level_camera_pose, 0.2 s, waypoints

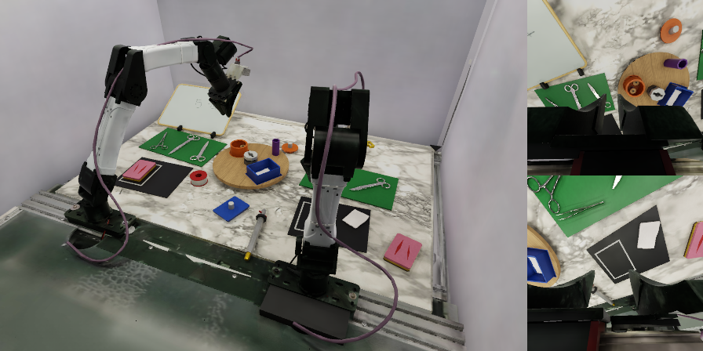R 165 564 735, 23 95 23, 66 2 -75, 72. L -128 514 1076, 32 87 38, 76 0 -64, 26. Camera 673, 0 59 80, 100 0 0
R541641434523595523566502425072 L468629519532587538576500436026

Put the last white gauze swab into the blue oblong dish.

R549643431526592530571502430073 L468628519532587538576500435025
